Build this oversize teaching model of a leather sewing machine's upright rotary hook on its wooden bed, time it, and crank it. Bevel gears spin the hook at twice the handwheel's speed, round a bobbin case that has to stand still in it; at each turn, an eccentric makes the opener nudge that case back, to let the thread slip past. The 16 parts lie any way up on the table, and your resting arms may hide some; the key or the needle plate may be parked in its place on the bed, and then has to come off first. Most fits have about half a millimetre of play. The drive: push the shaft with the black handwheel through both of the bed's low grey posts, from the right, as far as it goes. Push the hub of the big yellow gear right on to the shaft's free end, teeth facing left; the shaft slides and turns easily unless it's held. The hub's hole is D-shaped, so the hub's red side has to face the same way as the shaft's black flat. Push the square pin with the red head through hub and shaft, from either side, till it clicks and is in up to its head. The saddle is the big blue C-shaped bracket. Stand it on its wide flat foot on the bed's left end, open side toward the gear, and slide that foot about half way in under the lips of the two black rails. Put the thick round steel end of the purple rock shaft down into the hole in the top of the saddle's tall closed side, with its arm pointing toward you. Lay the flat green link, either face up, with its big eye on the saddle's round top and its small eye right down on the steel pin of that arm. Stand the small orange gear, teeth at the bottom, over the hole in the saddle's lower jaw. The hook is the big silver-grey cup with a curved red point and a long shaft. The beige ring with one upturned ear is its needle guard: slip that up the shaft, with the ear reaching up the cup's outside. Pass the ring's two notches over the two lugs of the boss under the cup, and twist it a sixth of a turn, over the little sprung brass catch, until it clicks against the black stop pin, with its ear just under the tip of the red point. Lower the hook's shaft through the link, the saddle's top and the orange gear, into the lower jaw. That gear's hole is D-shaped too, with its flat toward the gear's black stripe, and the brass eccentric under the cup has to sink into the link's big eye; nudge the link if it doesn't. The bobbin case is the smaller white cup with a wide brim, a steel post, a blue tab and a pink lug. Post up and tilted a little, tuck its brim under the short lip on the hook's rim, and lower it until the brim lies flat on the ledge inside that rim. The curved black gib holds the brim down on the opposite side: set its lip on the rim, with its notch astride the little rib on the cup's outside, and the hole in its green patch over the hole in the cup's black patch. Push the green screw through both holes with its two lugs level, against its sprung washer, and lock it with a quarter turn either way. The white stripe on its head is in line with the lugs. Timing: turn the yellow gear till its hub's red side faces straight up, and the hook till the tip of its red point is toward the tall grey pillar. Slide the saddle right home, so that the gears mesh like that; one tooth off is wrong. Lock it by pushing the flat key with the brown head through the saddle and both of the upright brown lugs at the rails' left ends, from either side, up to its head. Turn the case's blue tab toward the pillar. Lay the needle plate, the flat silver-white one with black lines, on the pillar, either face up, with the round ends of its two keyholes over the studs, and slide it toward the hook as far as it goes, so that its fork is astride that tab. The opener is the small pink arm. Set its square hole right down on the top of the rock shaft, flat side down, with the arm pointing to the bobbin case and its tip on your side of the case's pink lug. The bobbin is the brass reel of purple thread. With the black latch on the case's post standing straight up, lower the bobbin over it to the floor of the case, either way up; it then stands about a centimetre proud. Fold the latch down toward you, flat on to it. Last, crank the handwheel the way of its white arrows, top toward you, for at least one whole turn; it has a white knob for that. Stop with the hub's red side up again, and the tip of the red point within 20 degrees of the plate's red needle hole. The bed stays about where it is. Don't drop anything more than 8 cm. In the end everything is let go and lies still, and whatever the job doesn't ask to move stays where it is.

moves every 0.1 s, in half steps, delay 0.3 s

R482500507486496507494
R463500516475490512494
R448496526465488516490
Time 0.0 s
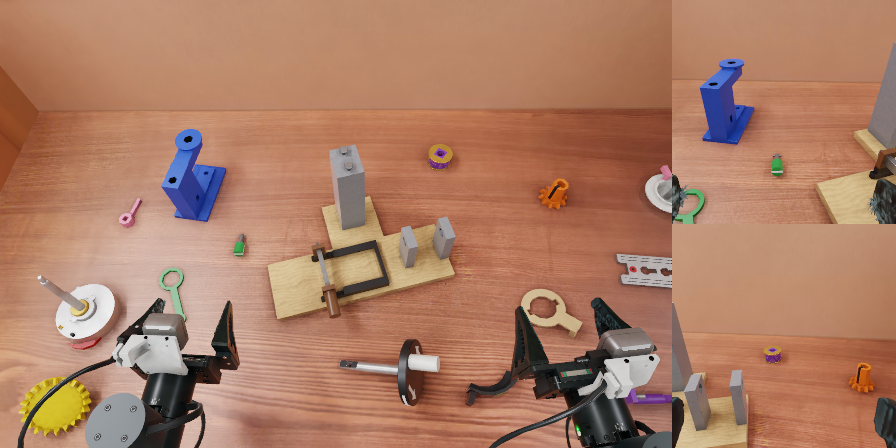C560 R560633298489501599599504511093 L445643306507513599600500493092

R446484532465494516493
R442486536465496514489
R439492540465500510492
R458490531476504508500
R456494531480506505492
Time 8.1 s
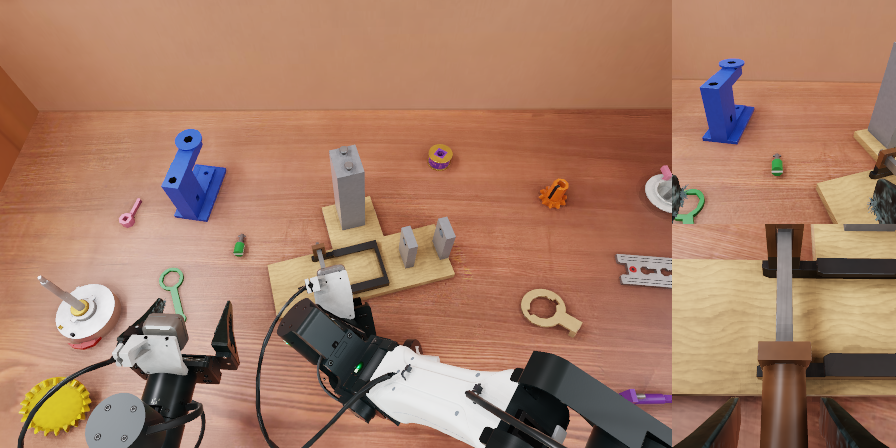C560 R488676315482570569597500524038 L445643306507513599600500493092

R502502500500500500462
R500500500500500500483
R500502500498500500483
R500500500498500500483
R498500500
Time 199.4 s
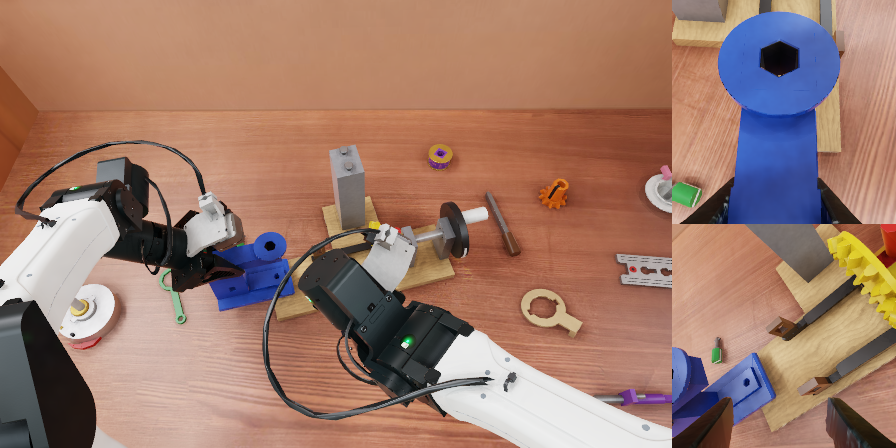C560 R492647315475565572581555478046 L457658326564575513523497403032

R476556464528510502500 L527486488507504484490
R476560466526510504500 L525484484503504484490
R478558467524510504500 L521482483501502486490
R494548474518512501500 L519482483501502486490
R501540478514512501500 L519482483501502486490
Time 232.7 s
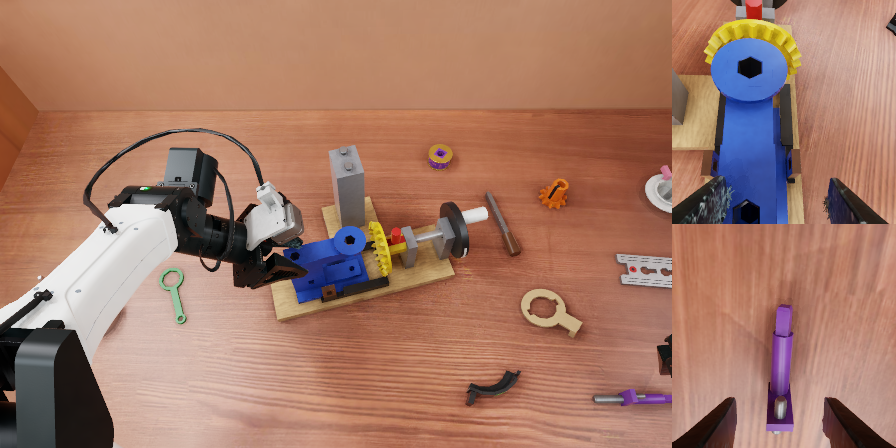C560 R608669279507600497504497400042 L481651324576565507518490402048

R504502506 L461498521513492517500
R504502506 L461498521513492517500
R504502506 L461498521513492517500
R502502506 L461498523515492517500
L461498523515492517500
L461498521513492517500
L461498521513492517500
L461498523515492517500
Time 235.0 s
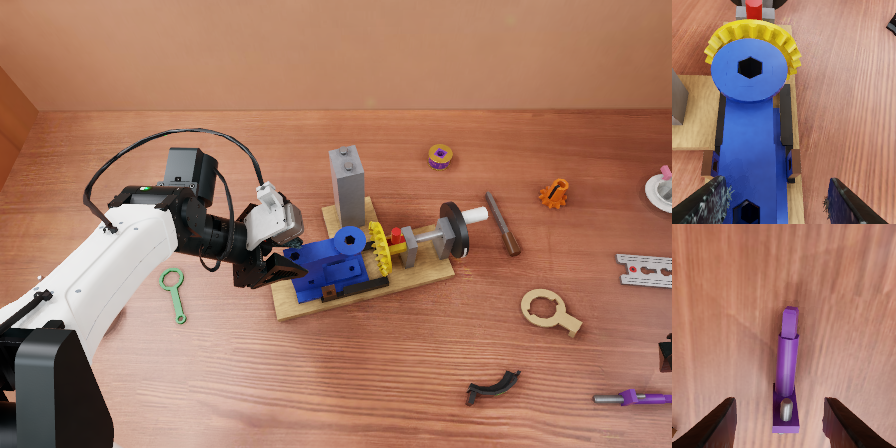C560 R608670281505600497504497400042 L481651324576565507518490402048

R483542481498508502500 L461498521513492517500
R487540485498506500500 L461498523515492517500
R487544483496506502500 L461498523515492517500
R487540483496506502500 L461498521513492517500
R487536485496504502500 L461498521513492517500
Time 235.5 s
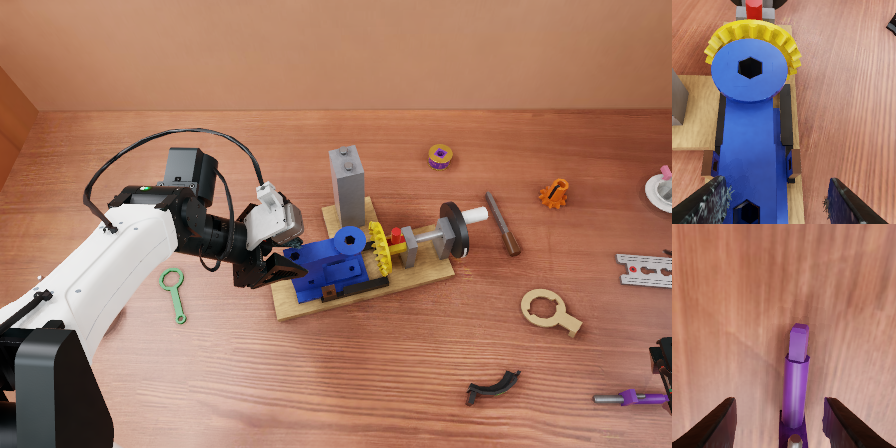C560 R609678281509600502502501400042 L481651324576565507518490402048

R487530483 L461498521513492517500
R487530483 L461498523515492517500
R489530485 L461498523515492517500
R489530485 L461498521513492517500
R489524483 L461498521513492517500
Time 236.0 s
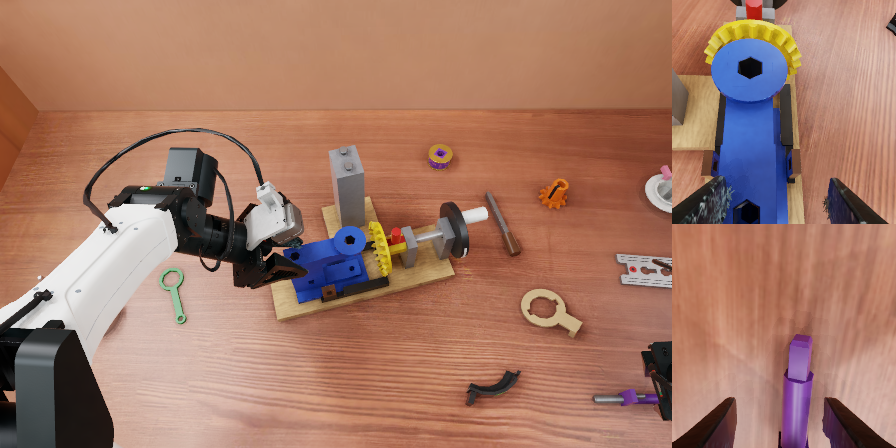C560 R609682281509600501501501400042 L481651324576565507518490402048

R487520483 L461498523515492517500
R489516483 L461498523515492517500
R487516485 L461498521513492517500
R487514485 L461498521513492517500
R487514485 L461498523513492517500
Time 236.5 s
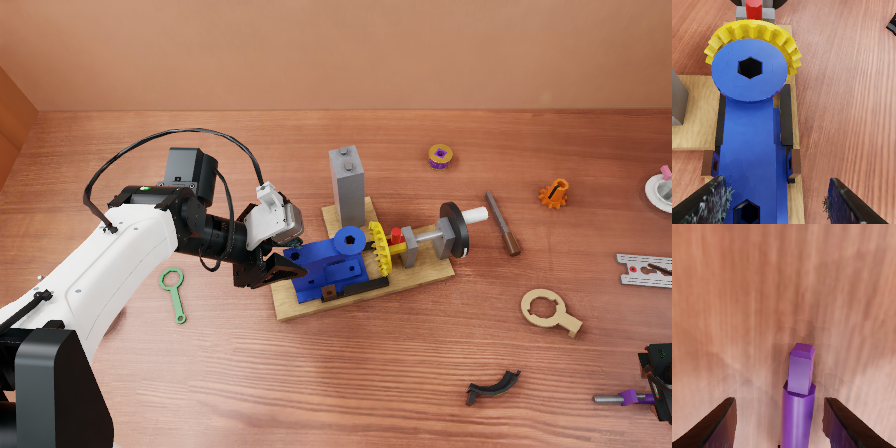C560 R609683281509600501501501400042 L481651324576565507518490402048

R487514485 L461498523515492517500
R487514485 L461498523515492517500
R487514485 L461498523513492517500
R489514485 L461498521513492517500
R489514485 L461498523515492517500
R491510489 L461498523515492517500
R493510490 L461498521513492517500
R493510490 L461498521513492517500
R493510490 L461498523513492517500
R493510490 L461498523515492517500
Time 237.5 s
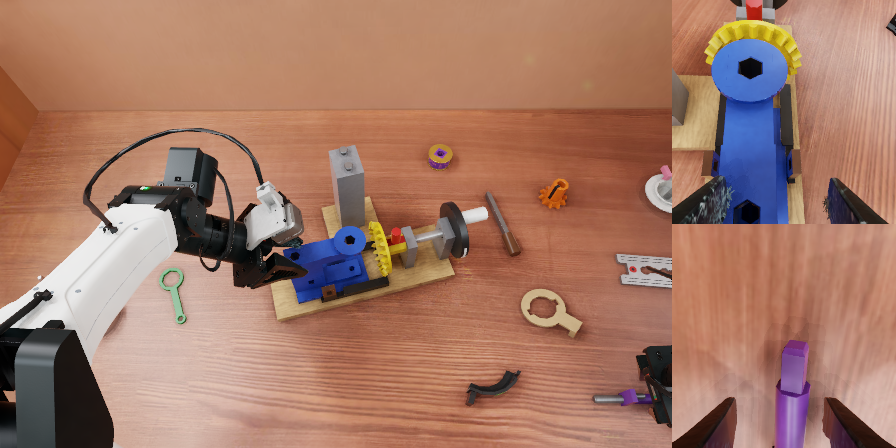C560 R608684280508600501501501400042 L481651324576565507518490402048

R493510490 L461498523515492517500
R493506490 L461498521513492517500
R498502494 L461498521513492517500
L461498523515492517500
L461498523515492517500
L461498521513492517500
L461498521513492517500
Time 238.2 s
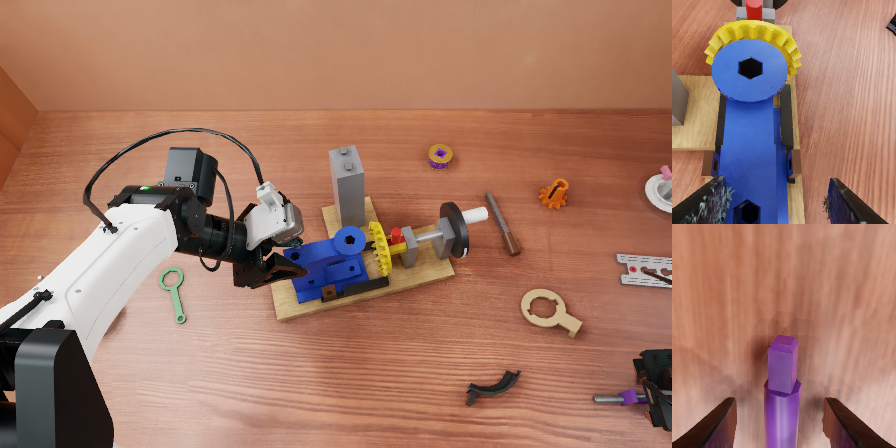C560 R607685279507600500500500400042 L481651324576565507518490402048

L461498521513492517500
L461498523515492517500
R500500500500502498460 L461498523515492517500
R500500500500502498460 L461498521513492517500
R502498500500500498484 L461498521513492517500
R502498500500500498487 L461498523513492517500
R500498502500500498487 L461498523515492517500
R500498500500500500487 L461498523515492517500
R502498500 L461498521513492517500
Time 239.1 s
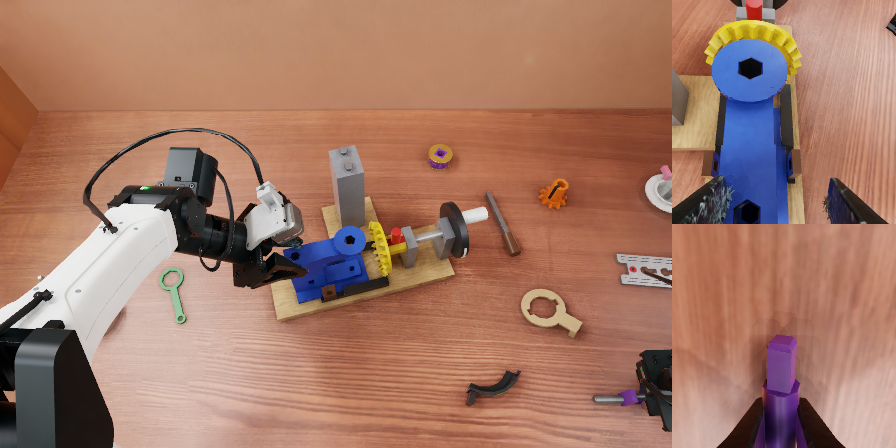C560 R607685279507600499499500400014 L481650324576565507518490402048

L461500521513492517500
L461498523513492517500
L461498523513492517500
L461498523515492517500
L461500523515492517500
L461500521513492517500
L461500521513492517500
L461500521513492517500
L461500521513492517500
L461500521513492517500
L461500521513492517500
L461500521513492517500
L465500518513492517500
L473502514511494515500
L481506511507496512500
L483510509503496510500
L485510509503496510500
L487510509503496510500
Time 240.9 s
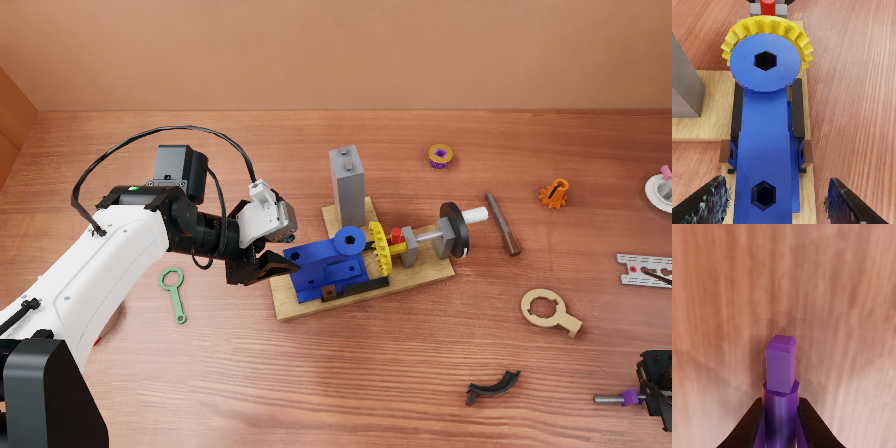C560 R607685279507600499499500400014 L478649326574567512520495402048

L487510509503496510500
L487510509503496510500
L486510507503496510500
L487508509503496510500
L488508507503496508500
L490506505502498506500
L490506505500498506500
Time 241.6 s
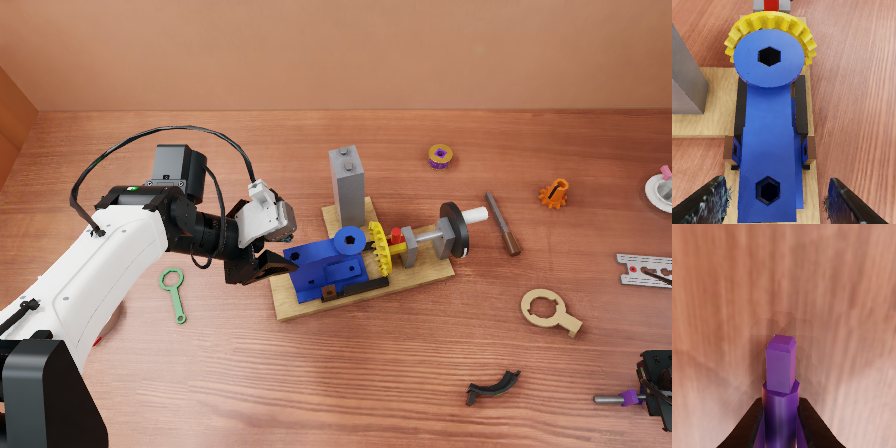C560 R607685279507600499499500400014 L477650326572568512520496402048

L490506505500498506500
L490504505500498506500
R496478504502496498490 L465500490502490498500
R494458506502496498490 L440496478505484490500
R495444508504494496490 L427494463505482484500
R481448521511486489490 L431496454507484478500
R462458527513476485490 L435498452506484474500
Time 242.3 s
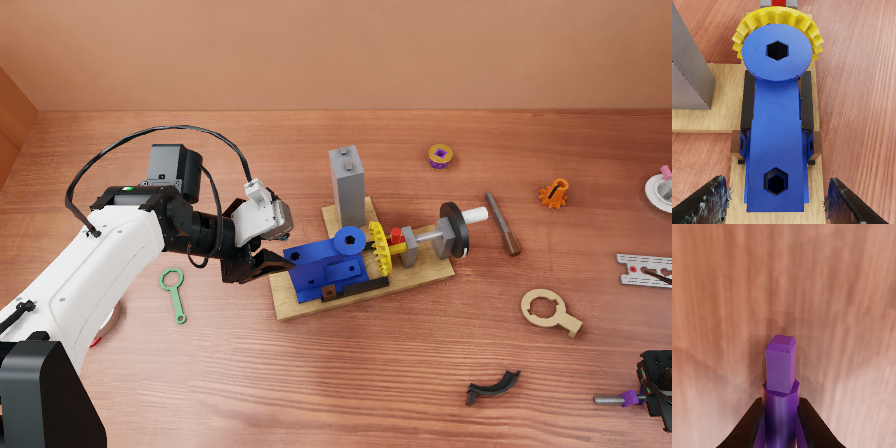C560 R606684278506600498499498400014 L472648326572567518525498403048

R453472521511474487490 L449502453506488476500
R439484510507474489490 L449498453510486475500
R430492505505472490490 L447496451512484475500
R440496500505476492490 L457498459511486479500
R438492502507476489490 L482500473509496485500
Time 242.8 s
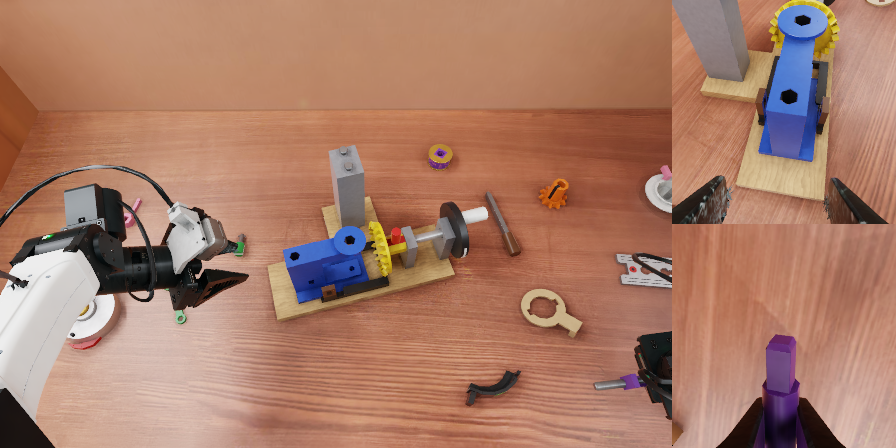C560 R602673284516598510514507401014 L457646320577555533539501408048

R428492505507472487490 L503506482503502490500
R419486511511468485490 L509510485500502494500
R421486511513468483490 L507514485496502494500
R424486509513470483490 L507516485494500494500
R426488509513470483490 L505516488494500496500
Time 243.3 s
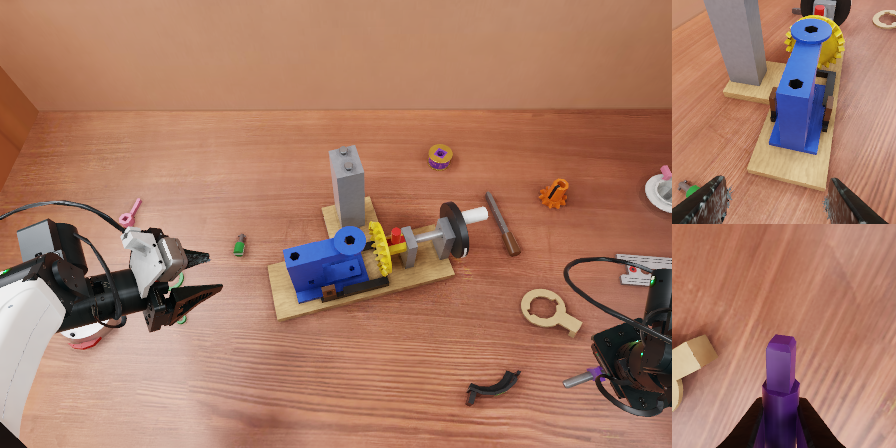C560 R587668290521595524540514409014 L450643317578546542545504411048

R456498499509484487490 L505516488494500496500
R458498501509484487490 L505516486492500497500
R448494507513480485490 L505516488494500496500
R458496507511484489490 L505516488494500496500
R458492509513484489490 L505516488494500496500
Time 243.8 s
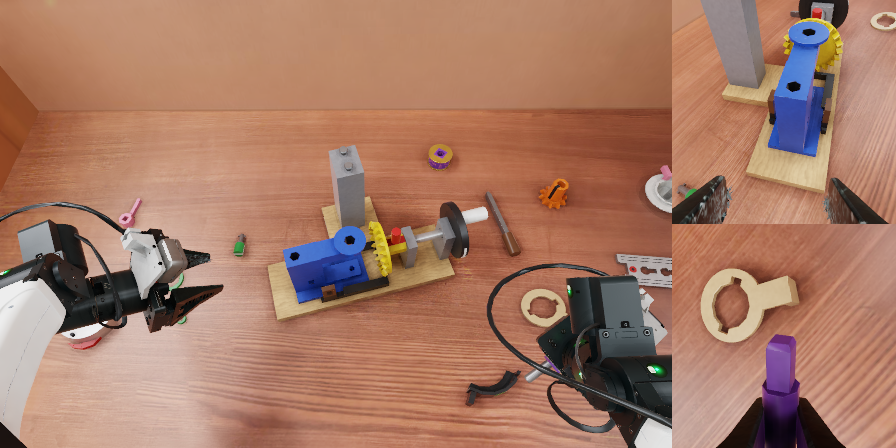C560 R573662293523589538561517423014 L451643317578546542545505411048

R449488513517480487490 L505516488494500496500
R459494511513484489490 L505516488494500496500
R459490513515484489490 L505516488492498497500
R449484517519480487490 L503514490494498496500
R457488515515482489490 L502508494
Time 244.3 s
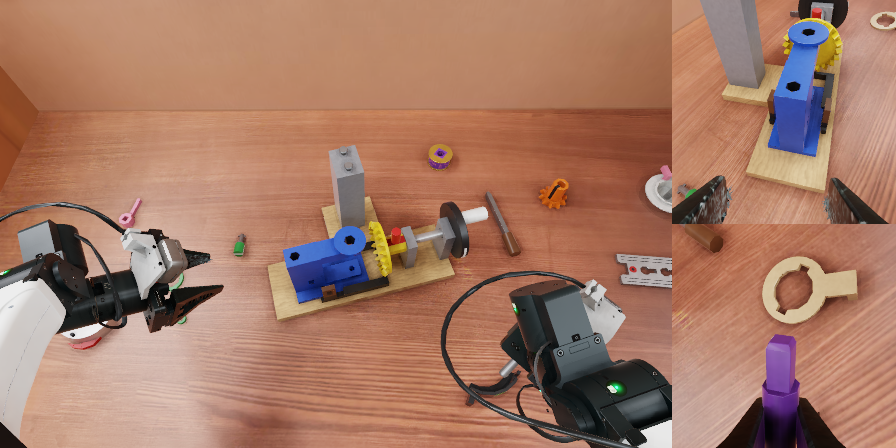C560 R560658297521583551576519438014 L451643316579546541545504411048

R457488515515482487490 L502506496
R447482522519478485490 L500506496
R455486517515480487490 L500504496
R455482519517478487490 L500504496
R446474526521474487490 L502504496
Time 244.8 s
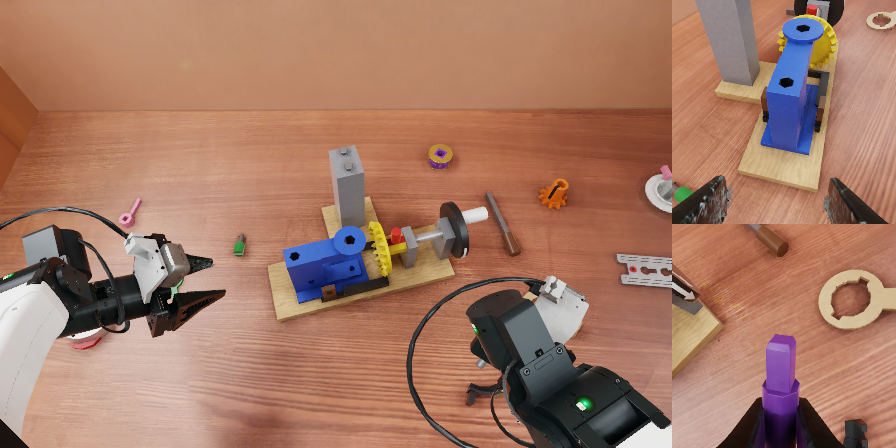C560 R549654301516575564586522453014 L451645315579546541545503411048

R453480519517478487490 L502504496
R449482519517478483490 L502504496
R440474526521474485490 L500504496
R449478521517478487490 L500504496
R447474522519476487490 L500504498
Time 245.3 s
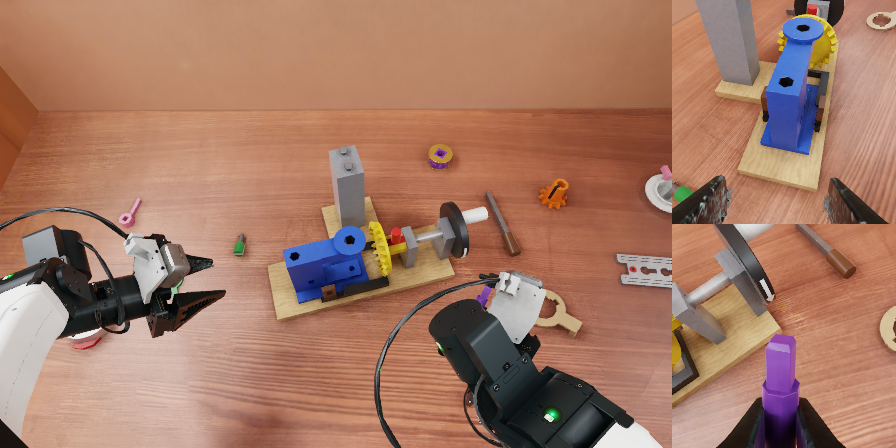C560 R539651305509566575593521470014 L451645315579546541545503411048

R435468524523472486490 L500504498
R443476520519476487490 L502504498
R443478518519476485490 L502504498
R435472524523474486490
R441476518519476489490
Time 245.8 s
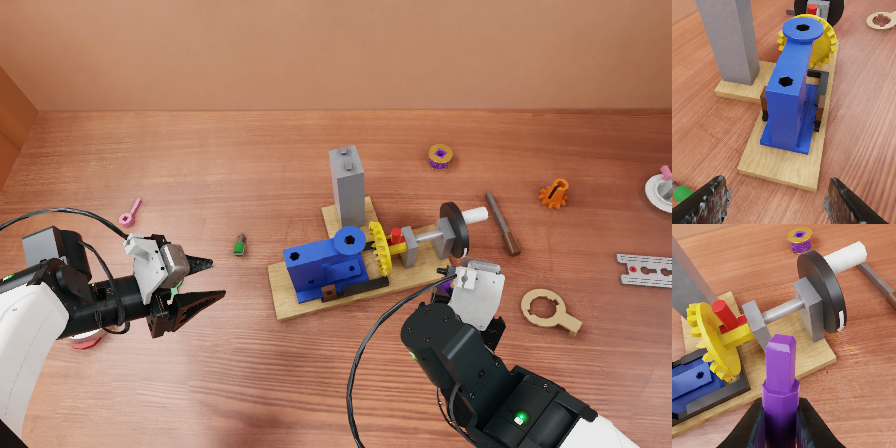C560 R526645310498554584598519490014 L451645315579546541545502411048

R439480518519474487490
R429474521521472489490
R437480516517474489490
R431482517519472489490
R419474519524468492490
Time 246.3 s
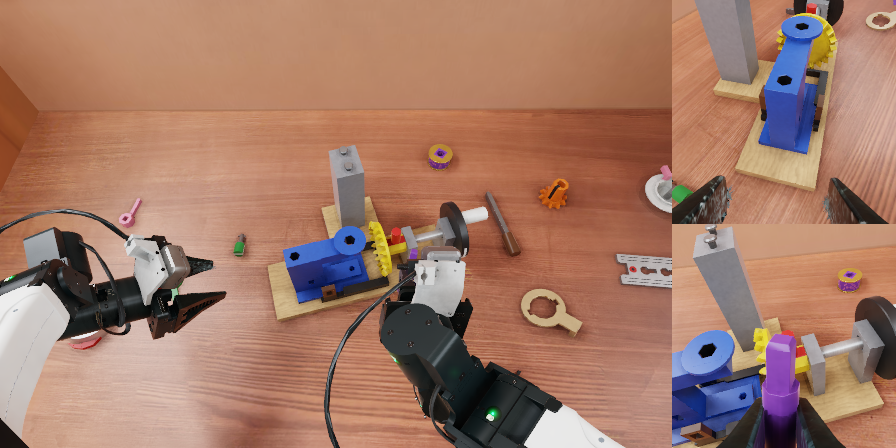C560 R515639316487539591598516507014 L451645315579546541545501411048

R425480515519470491490
R421482513517468491490
R413474516522468495490
R417476514520470495490
R417478516522468495490
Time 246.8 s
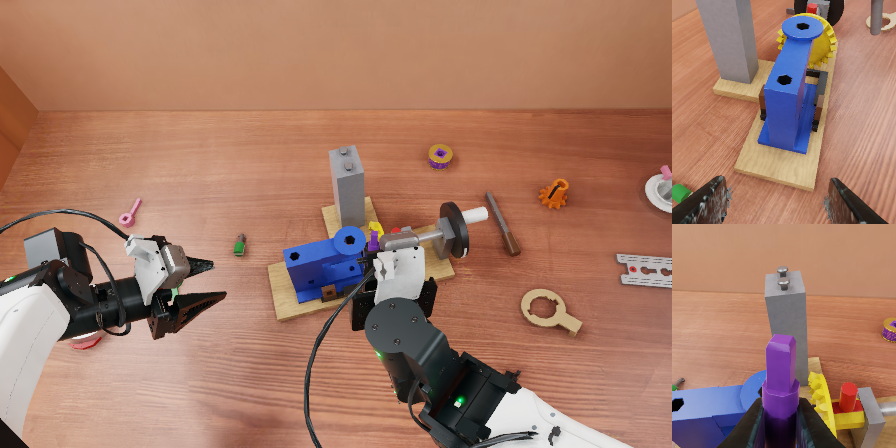C560 R503635320475526593597510523014 L451645315579546541545501411048

R413476518524468496490
R419478517522470497490
R425488513520472497490
R431492511518474499490
R434496508516476499490
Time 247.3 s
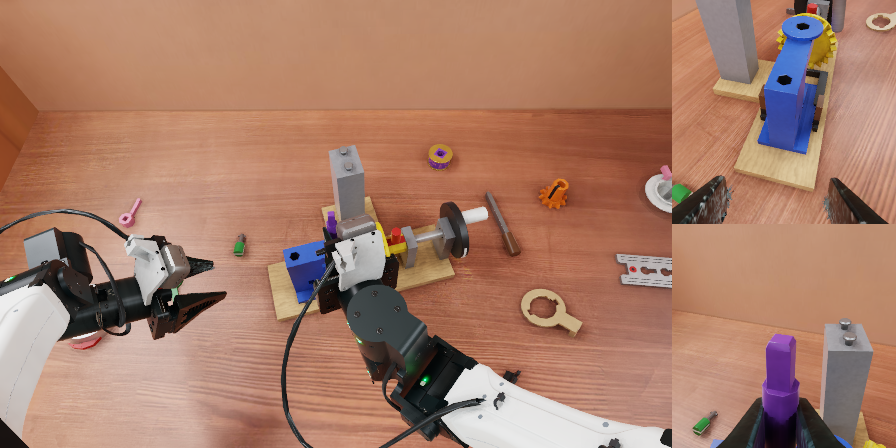C560 R489629326461511592592505538014 L451645315579546541545501411048

R442498506512478499490
R452498503510480499490
R464496500508484499490
R474504498504488500490
R482512497502490502490
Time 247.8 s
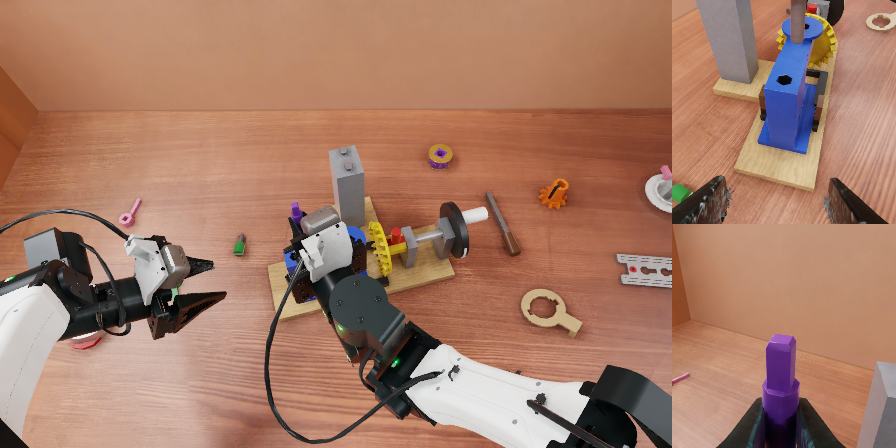C560 R479627329452502588588501548014 L451645315579546541545501411048

R486518497502492502490
R488522497502494500490
R490528497500494498490
R490526497498494498490
R492524495498494498490
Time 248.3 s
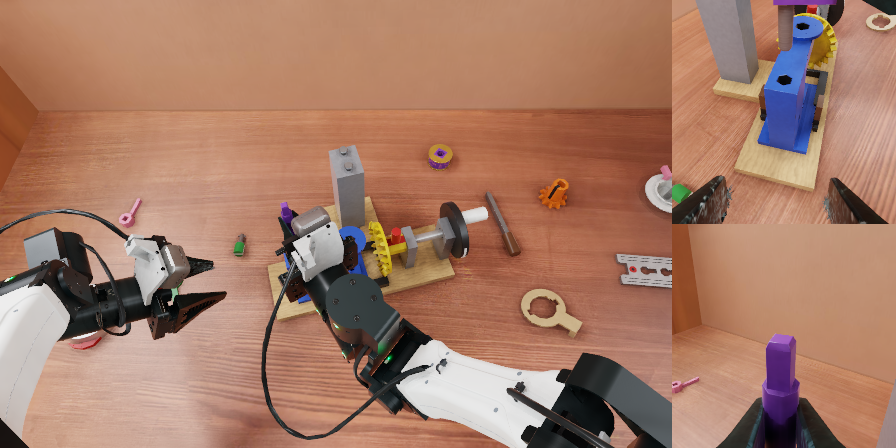C560 R477628329449499586586501551014 L451645315579546541545501411048

R492518495
R494516494
R494516494
R494516494
R494516494
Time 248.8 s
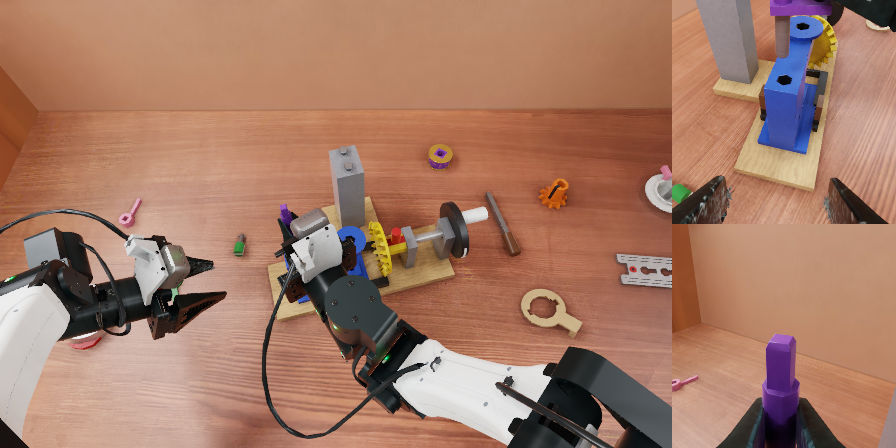C560 R476629329449499586586500551014 L451645315579546541545501411048

R494516494
R496516494
R498514494
R500510496
R502510496
R502510496
R502510496
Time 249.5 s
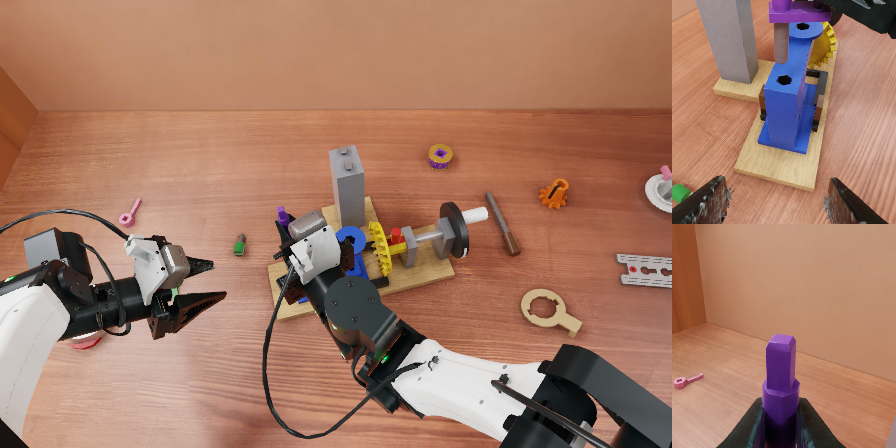C560 R475630329447499585585500553014 L451645315579546541545501411048

R502510498
R502510498
R502510496
R502510498
R502510498
R502510498
R502508498
R502508498
R502508498
R502508498
R502508498
R502508498
R502514496
R500518498500498496490
R498516498
R498512498
R500508500
R500508500
R500510500
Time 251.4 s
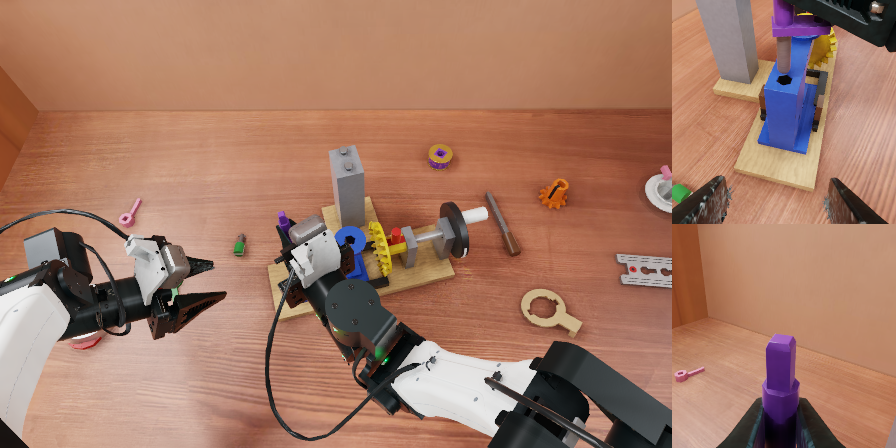C560 R475633328446500584584499554014 L451645315579546541545501411048

R502508500
R502506500
hold
hold
hold
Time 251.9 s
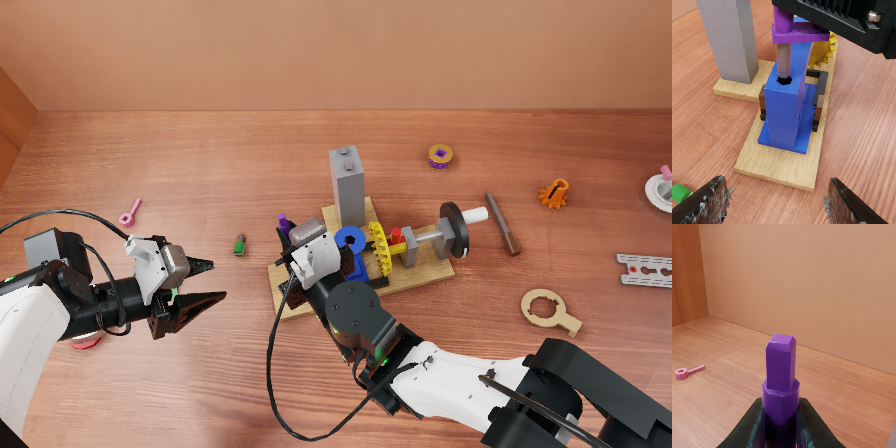C560 R475634328446500584584499554014 L451645315579546541545501411048

R502504500
R502506500
R500506500
R500504500
hold
hold
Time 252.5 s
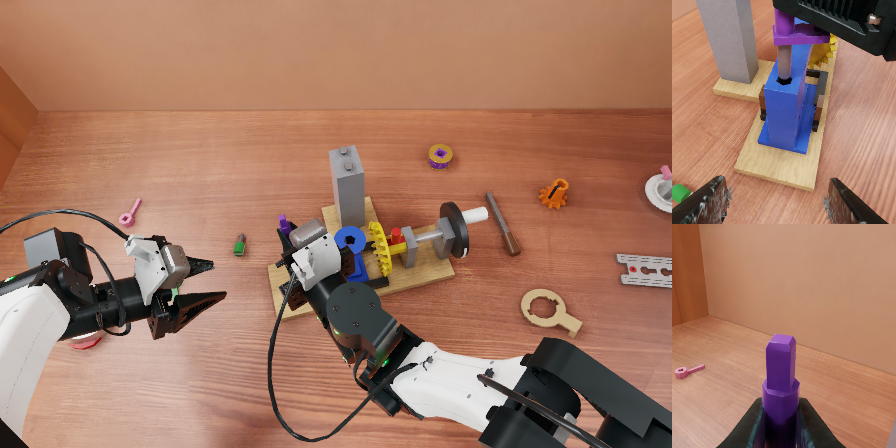C560 R475635328446500584584499554014 L451645315579546541545501411048

hold
R500502500
R500504500
R500508500
R500512500
R500516500
R500516500
R502514500
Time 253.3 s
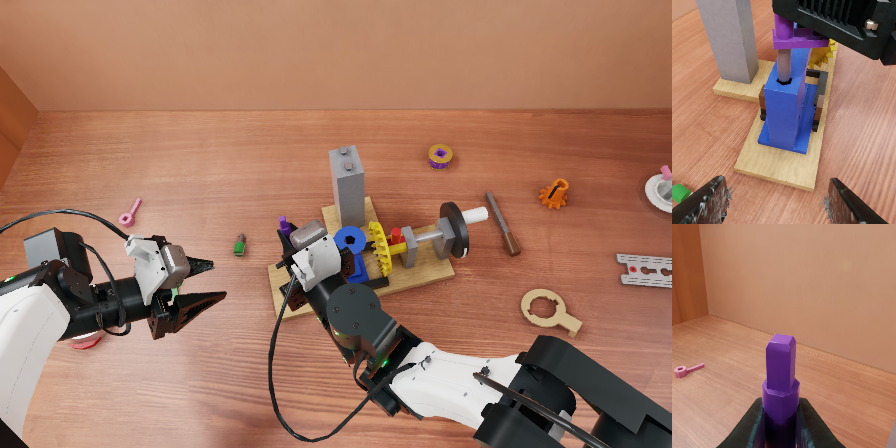C560 R475636328446500584584499554014 L451645315579546541545501411048

R500514500
R500510500
R502504500
hold
hold
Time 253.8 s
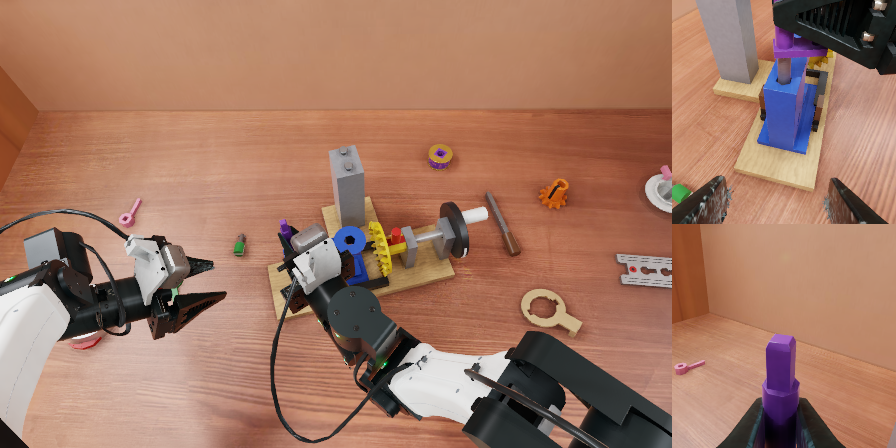C560 R475638328446500584584499554014 L451645315579546541545501411048

R502508500500500498509
R502514500
R502516500
R502522502
R500522502
R500522502
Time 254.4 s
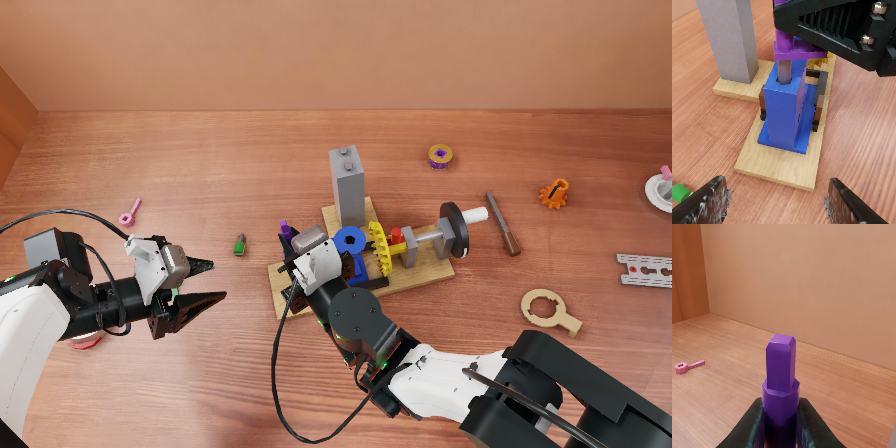C560 R475638328445500584584499555015 L451645315579546541545501411048

R502520502
R502518502
R502516502
R502520502
R502518502
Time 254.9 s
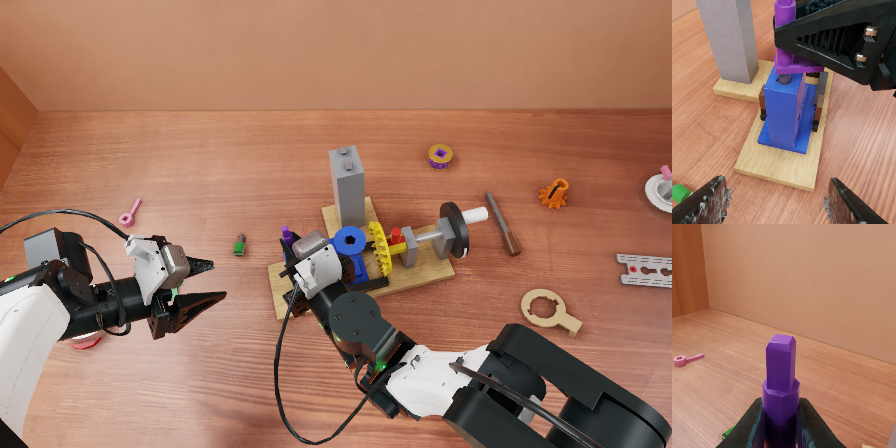C560 R475642328445500584584499555015 L451645315579546541545501411048

R502518502
R502512502
R502508502
R502508502
R502508502
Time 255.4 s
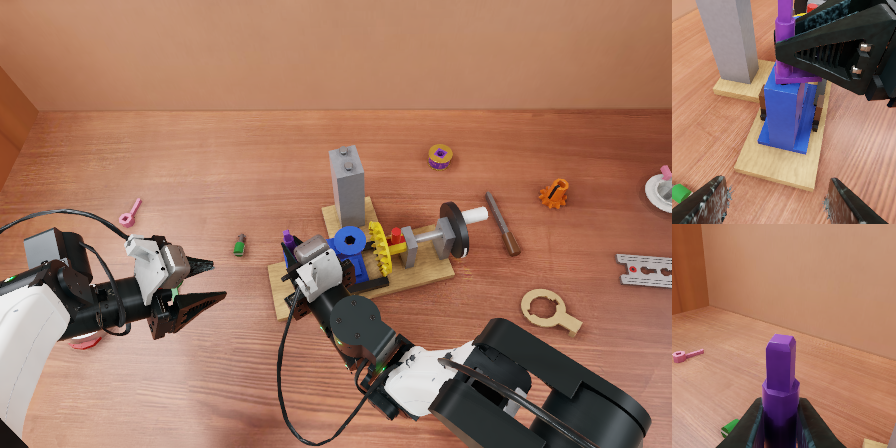C560 R475645328445500584584498555015 L451645315579546541545501411048

R502506502
R502506502
R502506502
R502506502
R502506502
R502504502
R502504502
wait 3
R494498496500498502490
R487492491502496502490
R487492491
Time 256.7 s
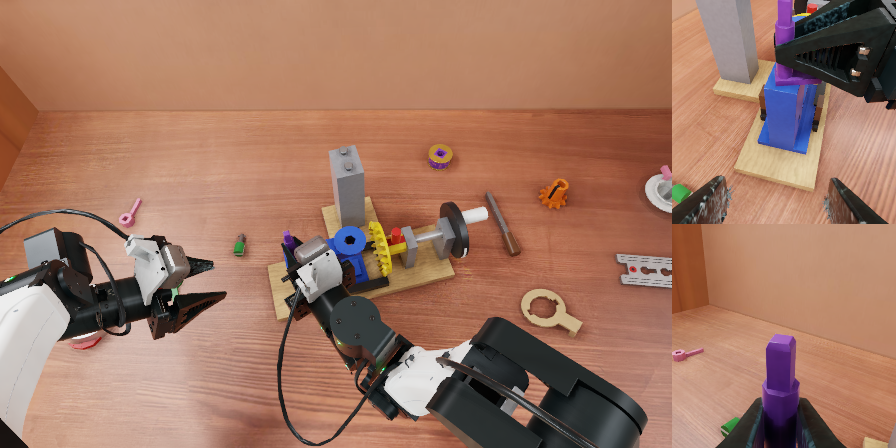C560 R475645328445500584584498555015 L451645315579546541545501411048

R489492491
R491492493
R491492493
R496496496
R500498500500500500490
R500500500
R500500500500500500515
R500500500500500500515
R500500500500500500511
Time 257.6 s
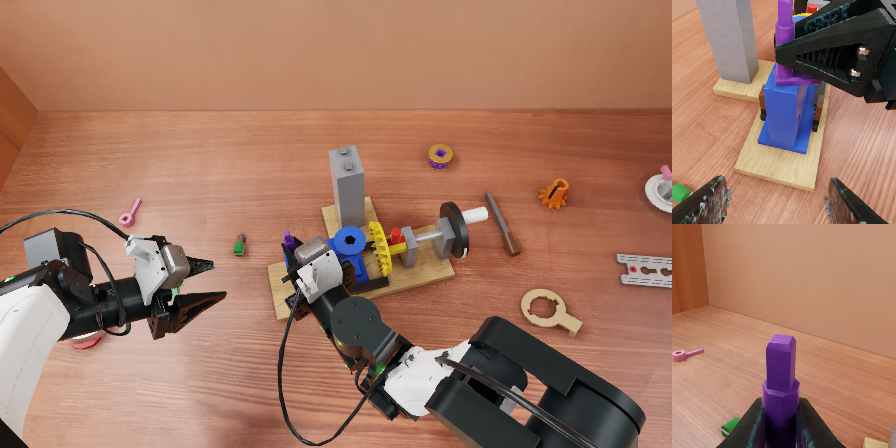C560 R475645328445500584584498555015 L451645315579546541545501411048

hold
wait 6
R501498490 L490506503486496503500
R505498480 L482514505472490506500
R514496467 L475520512462484509500
R519488459 L467524518457480513500
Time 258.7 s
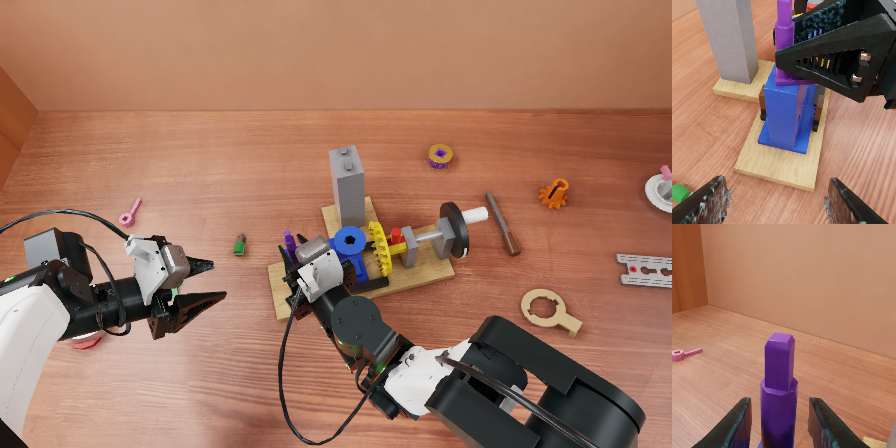C560 R475646328445500584584498555028 L451645315579546541546500411048

R526472446 L465528518453478513500
R534452440505500508500 L463528516453476515500
R540434435507502510500 L465528516455476515500
R542430435507502510500 L467526514459476515500
R538434441507502508500 L471524512465480514500
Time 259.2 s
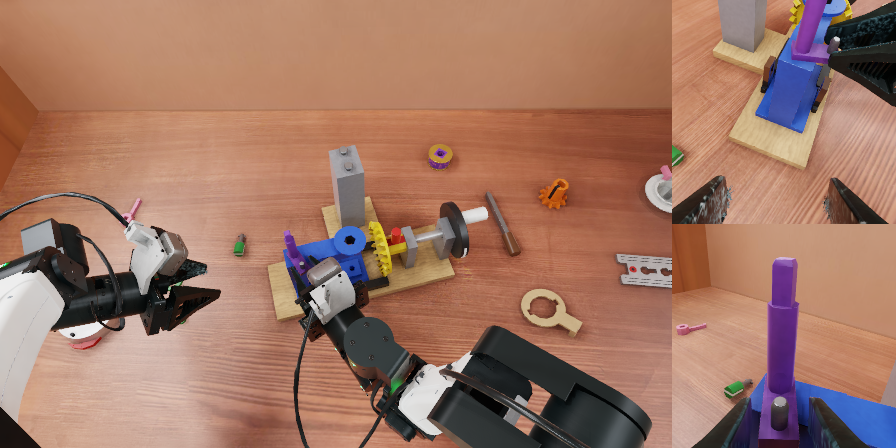C560 R481650319444505583583497556028 L447649316573558536555481419048

R524452464505502508500 L471524512463478514500
R511468483504504506500 L469526514461474517500
R504482494 L465528516459470519495
R502484496 L463528514457468519495
R502482498 L461528515457466521500
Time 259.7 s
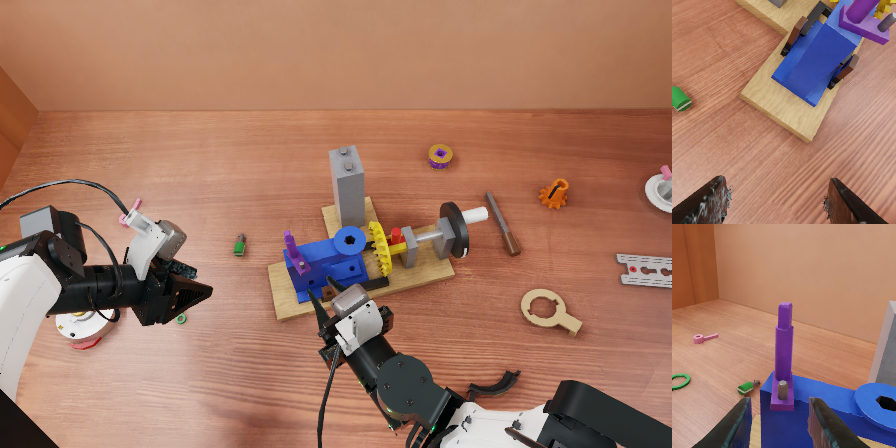C560 R487642310444501583583498556028 L442653317564570531567468433048

R502482496 L461528515457466521500
R500482496 L461530515459464523500
R500482496 L459530515462462525500
R500482496 L459530515464462526500
R500482496 L457528515466460526500
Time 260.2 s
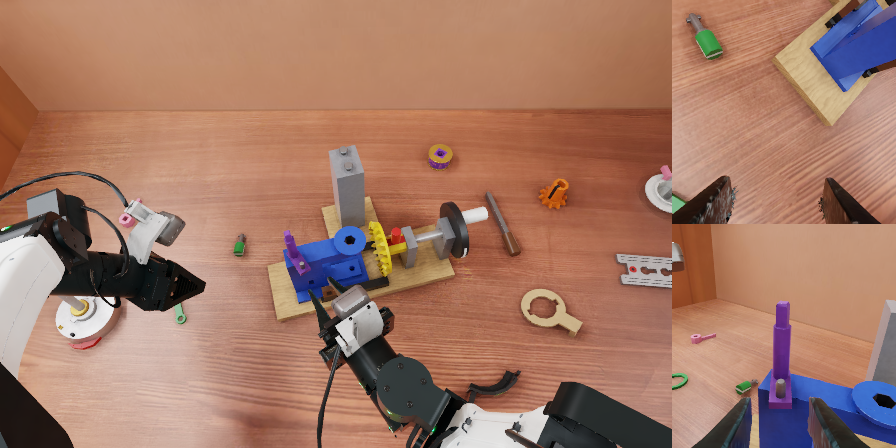C560 R487642310445501583583498555028 L437657319552582524581461457043

R500482496 L455528515468460528500
R502482496 L455528515468458528500
R502486498 L455526515470458530500
R500488498 L455526515472456530500
R500490498 L453526515474456532495
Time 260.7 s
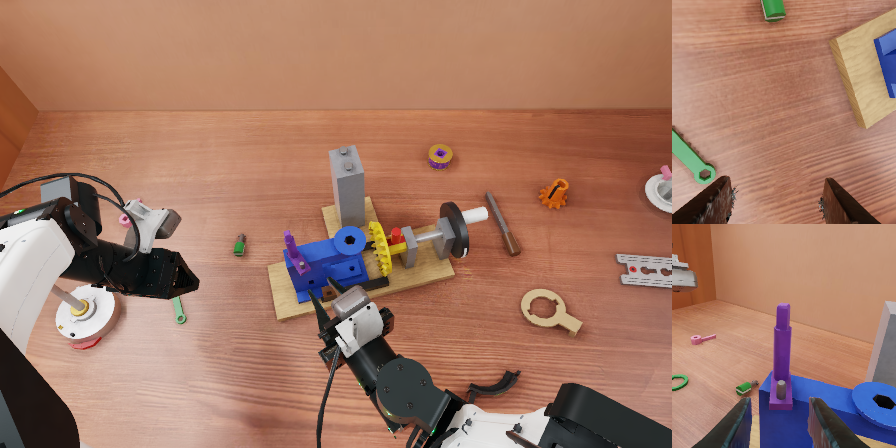C560 R487641309445501584584498555028 L432662321537592516592466484043

R500490498 L453526515474456534495
R500490498 L453524515478458534500
R500490498 L457520515482462531500
R500490498 L459516515486468529500
R500492498 L467510516491478523500
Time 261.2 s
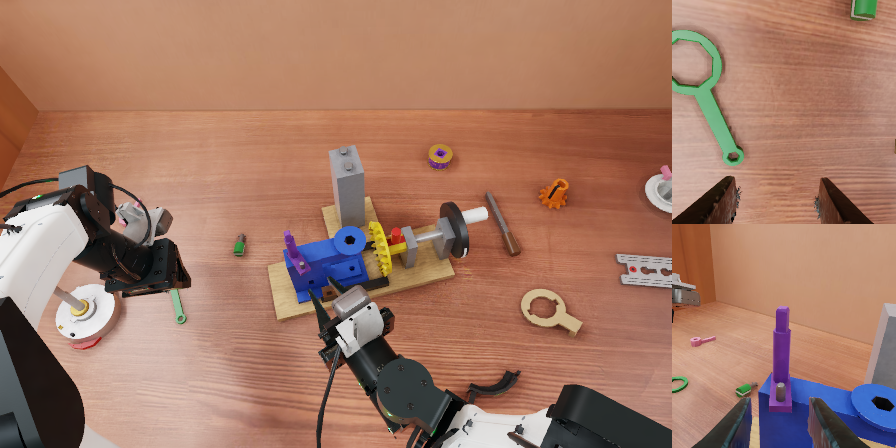C560 R487641309445501584584498555028 L427667322520598508597479513039

R500494500 L469510516493480522500
L469510516493480522500
L469512518494478524500
L467512518492478525500
L471508516493484520500
